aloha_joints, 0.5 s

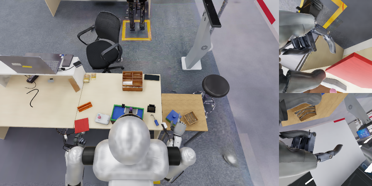R joints 13 18 -24 -92 68 -39 -28, 329 -333 170, 85 -2 -52, 46 -43 78, 97, tips 54 88 122, 46 202 105, 15 109 55, -1 115 59, -24 114 57. L joints 25 15 21 -85 74 12 32, 234 467 8, 92 -40 0, -4 -10 99, 41, tips 43 -116 98, 45 -155 129, 17 -105 64, 1 -110 63, -23 -110 63. Camera -118 -38 1402, 48 0 -88, 1 -100 0
[0.429, 0.266, 0.363, -1.480, 1.297, 0.214, 0.561, 0.45, 0.043, -0.116, 0.098, 0.045, -0.155, 0.129, 0.017, -0.105, 0.064, 0.001, -0.110, 0.063, -0.023, -0.110, 0.063, 0.235, 0.309, -0.418, -1.604, 1.180, -0.673, -0.481, 1.00, 0.054, 0.088, 0.122, 0.046, 0.202, 0.105, 0.015, 0.109, 0.055, -0.001, 0.115, 0.059, -0.024, 0.114, 0.057]

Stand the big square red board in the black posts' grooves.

[0.354, 0.305, 0.315, -1.420, 1.319, 0.241, 0.541, 0.43, 0.043, -0.116, 0.098, 0.045, -0.155, 0.129, 0.017, -0.105, 0.064, 0.001, -0.110, 0.063, -0.023, -0.110, 0.063, 0.235, 0.309, -0.418, -1.604, 1.180, -0.673, -0.481, 1.00, 0.054, 0.088, 0.122, 0.046, 0.202, 0.105, 0.015, 0.109, 0.055, -0.001, 0.115, 0.059, -0.024, 0.114, 0.057]
